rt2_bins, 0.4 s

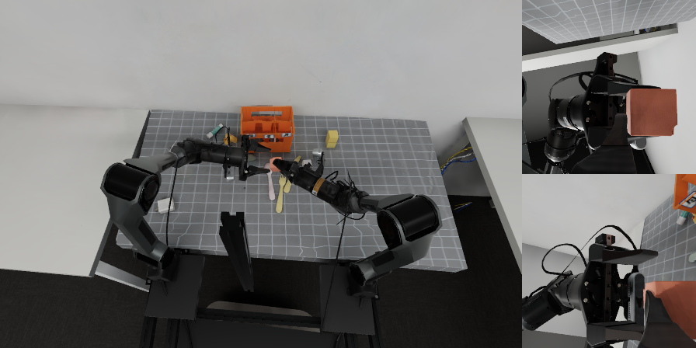R 284 -37 202, 52 85 -11, 18 -24 -95, 29. L 291 3 209, 9 -96 -26, 98 4 19, 59. Camera -165 -7 941, 49 3 -87, 7 -100 1

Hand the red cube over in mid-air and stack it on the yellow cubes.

0 141 113 119 104 120 116 255 147 161 130 136 137 151 101
